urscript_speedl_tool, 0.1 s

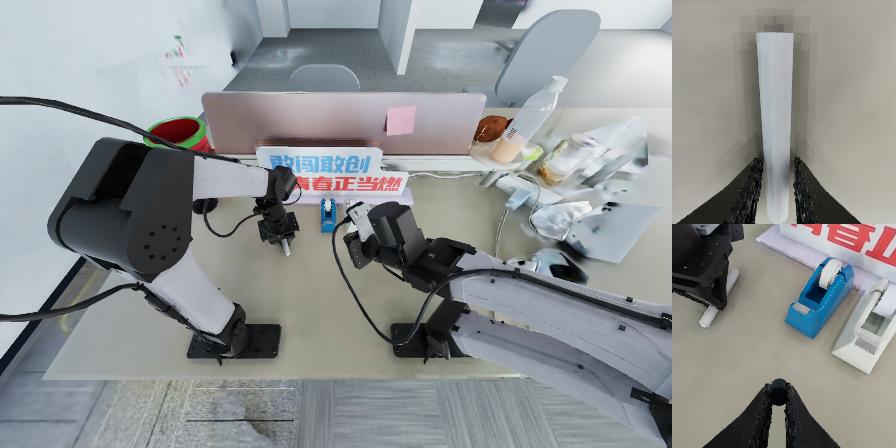R 33 460 278, -52 63 57, 78 9 61, 11. L -156 552 326, -1 100 -1, 93 1 36, 23. Camera 567, 0 81 58, 100 0 0

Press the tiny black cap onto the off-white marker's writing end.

speedl(in_tool([0.000, 0.000, 0.000, 0.00, 0.00, 0.00]), a=5) # right
rq_move(255) # right
speedl(in_tool([0.000, 0.000, 0.000, 0.00, 0.00, 0.00]), a=5) # left
rq_move(232) # left
